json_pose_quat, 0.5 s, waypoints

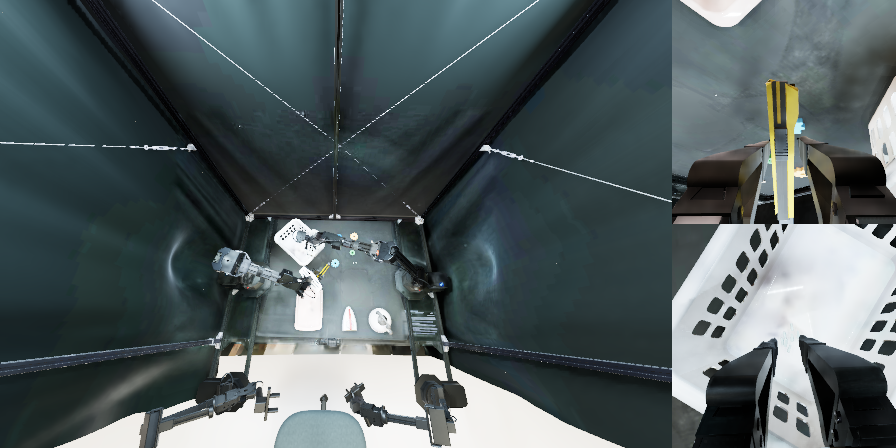R 177 168 114, 7 55 -83, 99 -13 -1, 15. L 18 73 107, 41 -40 -82, 70 71 0, 20. Camera -241 1 1259, 45 -1 -89, 1 -100 2
{"right": {"position": [0.177, 0.168, 0.114], "rotation": [0.195, -0.720, -0.630, -0.217], "gripper": 0.015}, "left": {"position": [0.018, 0.073, 0.107], "rotation": [0.277, 0.361, 0.883, -0.115], "gripper": 0.020}}

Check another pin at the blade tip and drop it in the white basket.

{"right": {"position": [0.200, 0.109, 0.163], "rotation": [0.192, -0.608, -0.749, -0.181], "gripper": 0.016}, "left": {"gripper": 0.000}}
